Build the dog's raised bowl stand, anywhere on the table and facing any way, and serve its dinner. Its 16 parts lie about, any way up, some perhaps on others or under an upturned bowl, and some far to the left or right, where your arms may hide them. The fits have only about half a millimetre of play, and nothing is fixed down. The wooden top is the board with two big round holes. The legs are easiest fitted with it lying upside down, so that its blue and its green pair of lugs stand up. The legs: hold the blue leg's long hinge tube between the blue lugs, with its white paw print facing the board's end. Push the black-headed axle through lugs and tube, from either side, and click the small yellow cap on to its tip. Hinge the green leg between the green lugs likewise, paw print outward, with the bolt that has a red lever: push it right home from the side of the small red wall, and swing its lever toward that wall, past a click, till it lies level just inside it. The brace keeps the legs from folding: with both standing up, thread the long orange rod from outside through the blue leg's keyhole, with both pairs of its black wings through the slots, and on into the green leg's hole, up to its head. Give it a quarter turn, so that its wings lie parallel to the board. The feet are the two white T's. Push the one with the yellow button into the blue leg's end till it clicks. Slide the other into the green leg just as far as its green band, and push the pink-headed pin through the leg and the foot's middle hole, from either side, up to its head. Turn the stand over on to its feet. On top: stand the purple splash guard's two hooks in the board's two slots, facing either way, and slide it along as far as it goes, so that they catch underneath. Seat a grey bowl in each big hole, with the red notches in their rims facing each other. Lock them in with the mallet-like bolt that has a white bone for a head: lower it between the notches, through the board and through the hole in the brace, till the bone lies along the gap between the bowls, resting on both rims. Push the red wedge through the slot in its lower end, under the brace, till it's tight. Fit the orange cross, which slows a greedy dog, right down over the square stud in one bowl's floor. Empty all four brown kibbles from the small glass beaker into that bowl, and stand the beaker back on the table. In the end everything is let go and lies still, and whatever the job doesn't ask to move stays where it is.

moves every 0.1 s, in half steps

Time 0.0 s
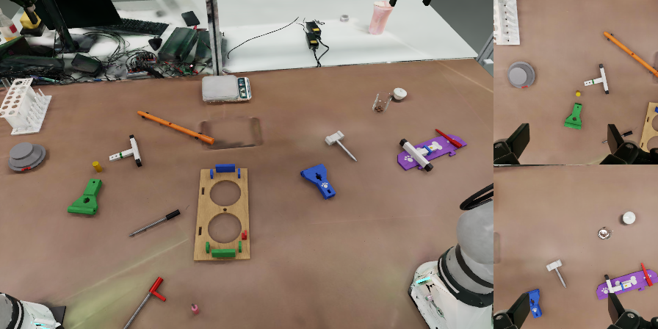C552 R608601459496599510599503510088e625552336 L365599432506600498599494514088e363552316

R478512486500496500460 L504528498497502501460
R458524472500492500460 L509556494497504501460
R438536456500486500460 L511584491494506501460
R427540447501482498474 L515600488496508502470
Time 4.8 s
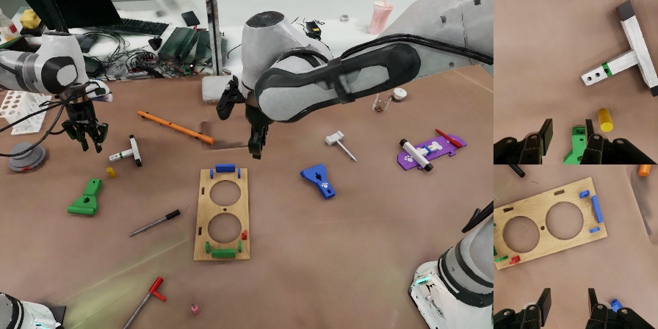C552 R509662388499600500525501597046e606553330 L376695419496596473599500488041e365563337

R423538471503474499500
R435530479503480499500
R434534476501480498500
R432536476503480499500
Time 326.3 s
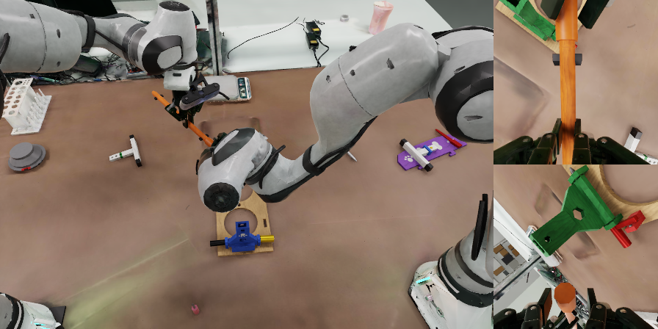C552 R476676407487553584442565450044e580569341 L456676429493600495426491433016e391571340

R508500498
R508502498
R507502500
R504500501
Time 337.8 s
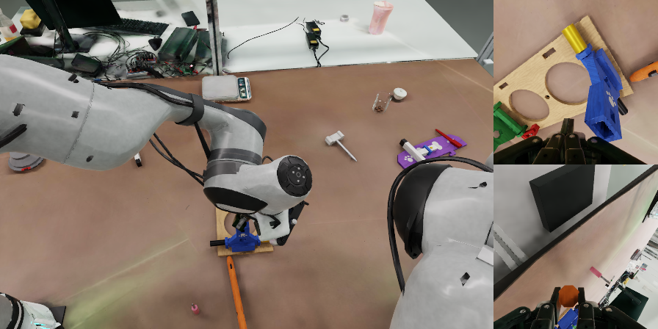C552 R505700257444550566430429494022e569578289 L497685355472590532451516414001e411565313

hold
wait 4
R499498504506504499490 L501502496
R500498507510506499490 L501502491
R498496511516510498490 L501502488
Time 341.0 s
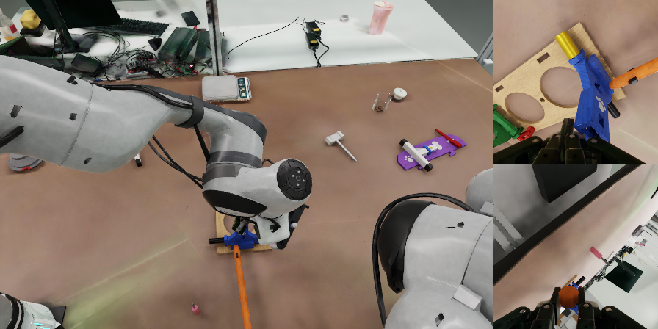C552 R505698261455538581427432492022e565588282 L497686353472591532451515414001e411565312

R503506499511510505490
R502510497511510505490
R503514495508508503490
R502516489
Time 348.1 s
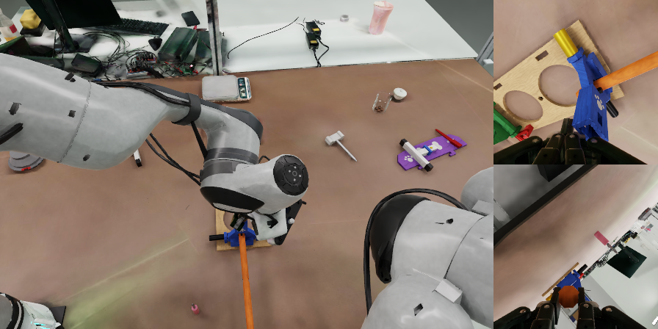C552 R503699274463532587426433493022e563589284 L495685356472591532452516414001e410565312

R490500527 L498500496
R490500522 L499500494
R491500521 L500500493
R491500521 L500502493
R491498521 L500502493
R491498521 L500502493
R491498521 L500502493
R491498521 L500502493
R492498526 L501502496
R491498532503502502490 L501502498
R491498532
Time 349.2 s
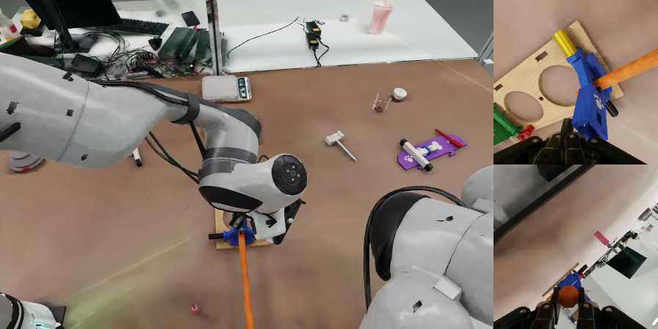C552 R503700275462532587426433493022e563589284 L495685356473590533451516414001e410564312

R492498538 L500502500
R491498542503504499490 L501502503
R491498542
R493498539 L502502501
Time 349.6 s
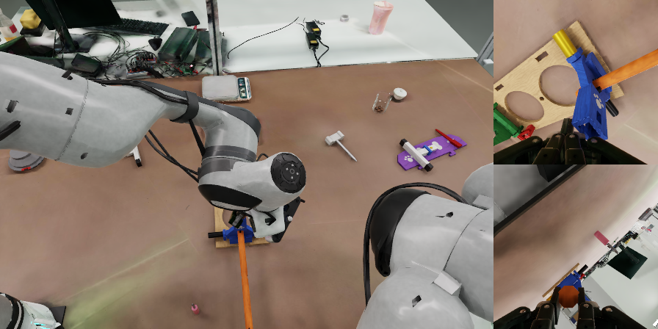C552 R503699276463533587426433493022e563588285 L495685357473590533451516415001e410564313

R496498536 L502504501
R495498533 L504504498
R496498531 L505504496
R497498529 L503504495
R496498528 L503504495
R496498528 L503504495
R496498528 L503504495
R496498528 L503504495
R496498528 L503504495
R497498527503502502490 L503504495
R496498524504502505490 L503504495
R495498526503502507490 L503504495
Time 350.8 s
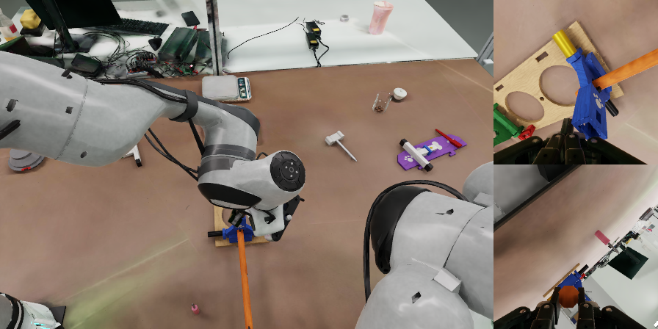C552 R503699277463533587426433494022e563588286 L494685358472590533450516415001e409564313

R495498526503504509490 L503504495
R496498528503504509490 L503504495
R495498530503504509490 L503504495
R495498530504502508490 L503504495
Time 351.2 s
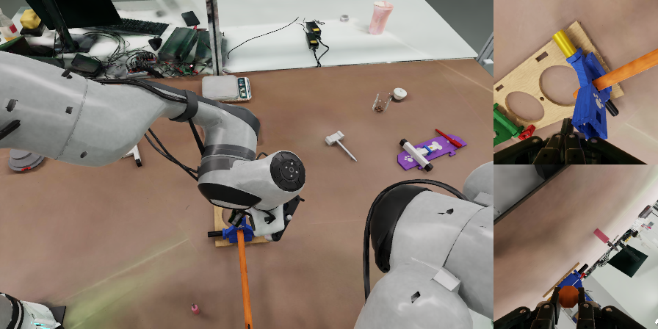C552 R502699278463532587427431494022e563588286 L494685358472590533450516415001e409564313

R495498526503502507490 L503504495
R495496511 L502504497
R496494499 L503504499
R496494495 L503504499
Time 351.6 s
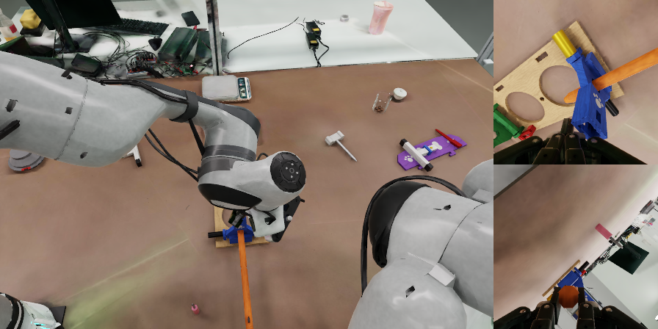C552 R502700282464531588428431495022e563588287 L495685357473590533450516415001e409564313

R497496493 L503504499
R497496493 L503504499
R497496493 L503504499
R497496493 L503504499
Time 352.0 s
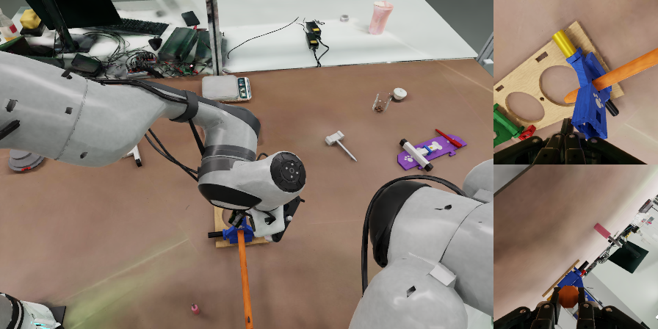C552 R502699282463531588429430495022e563587287 L495685357473590533450516415001e409564313

R497498493 L503504499
R496498495 L503504499
R497498498 L503504499
R496498499 L503502502
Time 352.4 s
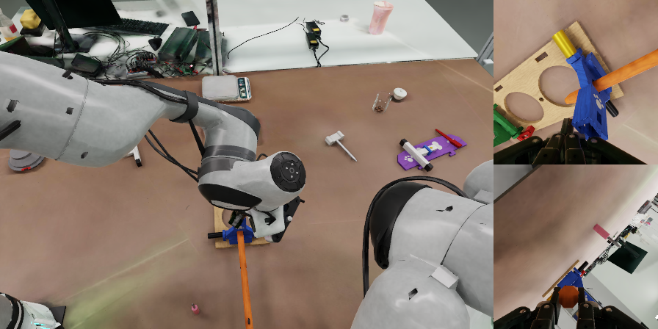C552 R502699281463531588429429495022e563587287 L495685357472591532451515414001e409564313

R496498499 L503502502
R496498502 L503500502
R496498502 L503500502
R496498502 L505500503
R496498502 L505500503
L503500502
L503498502
hold
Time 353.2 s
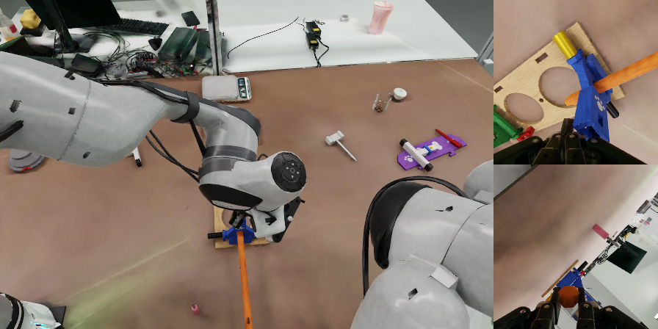C552 R502699281462530588430429494022e563587287 L495686357472591532451515414001e410565313

hold
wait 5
R498500525
R495500554
R493500579
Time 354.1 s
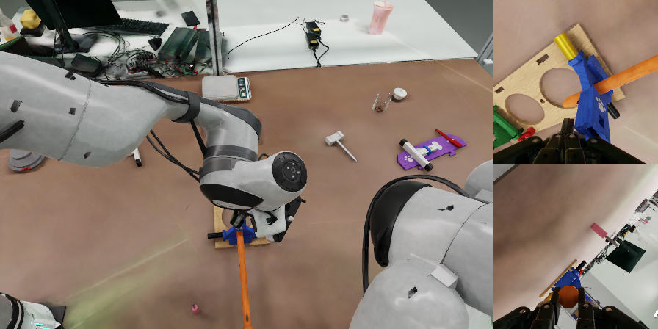C552 R501699284462529588430429493022e563587288 L495686357473591532451515414001e410565313

R495502598
R498502604
R503502605
R505502601
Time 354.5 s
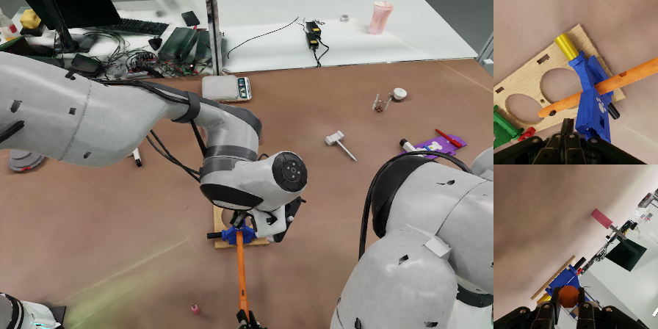C552 R498699298463528588430429493022e564583294 L495686357473591532451515414001e410565313

R507502598
R506502595
R508504594
R508504594
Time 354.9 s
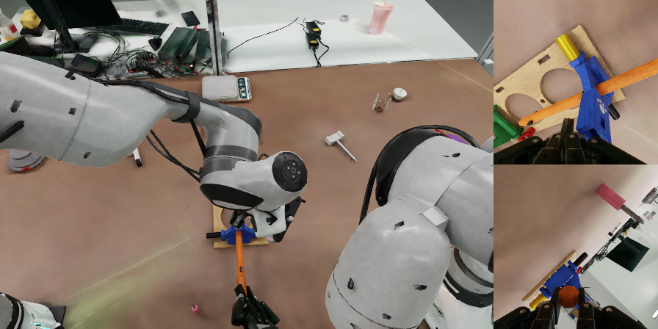C552 R497699311462528588429430492023e565580299 L495686357472591532451515414001e410565313

R508504589493500500490
R509504566493502500490
R510504557494502501490
R511504545494502501490
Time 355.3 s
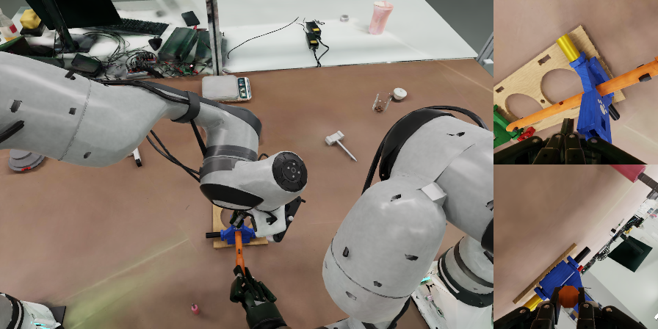C552 R496698323463529588429430493022e566577305 L495686357472591532451515414001e410565313

R511504541
R511506538
R510506535494500501490
R511506531494500501490
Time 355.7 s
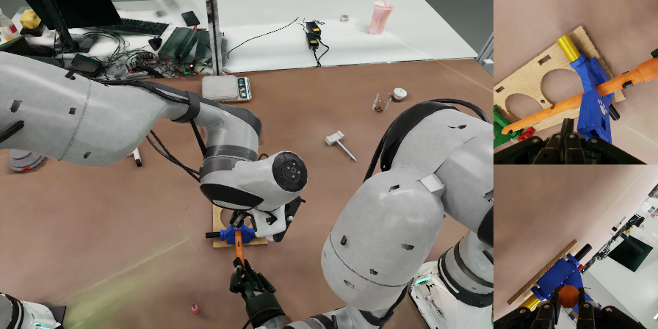C552 R496698328462529588429430492022e567576306 L495686357472591532451515414001e410565313

R511504527494502501490
R511504524493502503490
R511504519493502503490
R511506519493502503490
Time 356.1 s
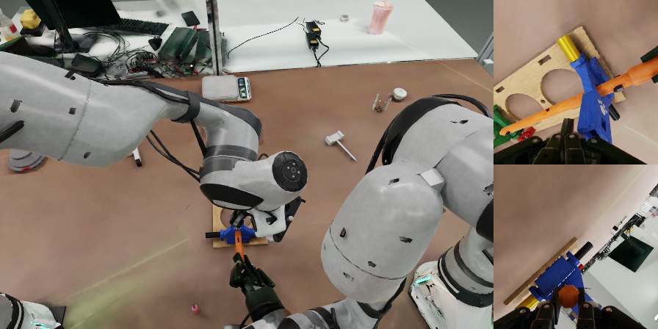C552 R496698331462529588429430492022e567575308 L495685357472591532451515414001e410565313

R511506519493502503490
R511506517493502503490
R511506512493502503490
R512506508493502503490
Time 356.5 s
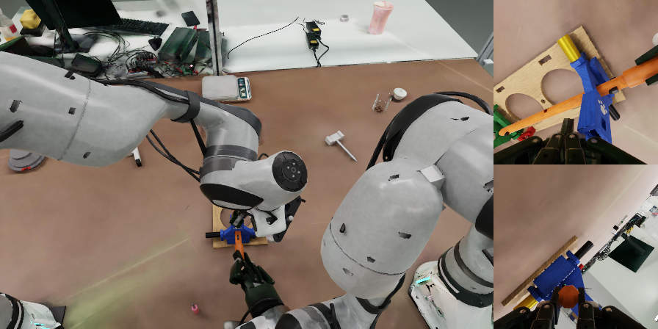C552 R496698332462529588429430492022e568575308 L495685357472591532451515414001e410565313

R511506505494502501490
R511506505496502502490
R511506505
R509506504
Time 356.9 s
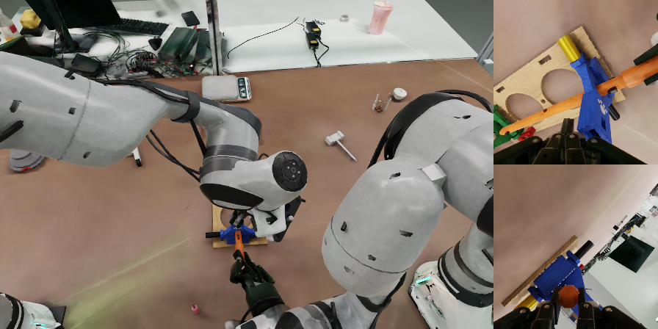C552 R496698332462529588429430493022e568574309 L495685357472591532451515414001e410565313

R511506502
R509506501
R508506503
R506506502
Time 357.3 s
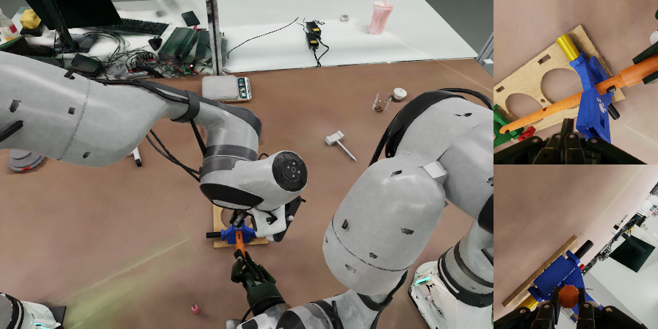C552 R497698333462530587430429493022e568574309 L495685357472591532451515414001e410565313

R506506502
R504506501
R504506501
R504506501
R504506501
R504506501
R504506501
R501506506 L498502503
R499504512503504499490 L496502507
R497504515503506499490 L493502510499502502500
